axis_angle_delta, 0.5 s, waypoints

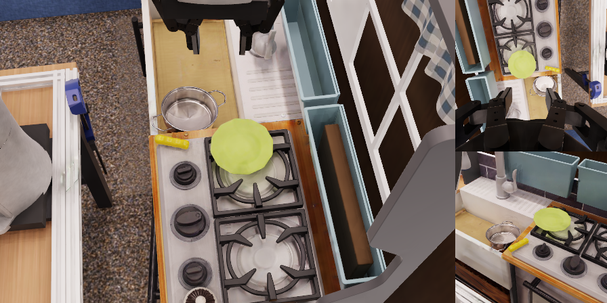R 332 2 290, 0 4 -100, -99 13 0, 44. Camera 295 -424 803, 5 48 -88, 99 -11 0

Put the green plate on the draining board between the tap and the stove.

position: 1.4 -2.5 -8.7; rotation: 0.32 -0.03 -0.95 40.0; gripper: 3.2
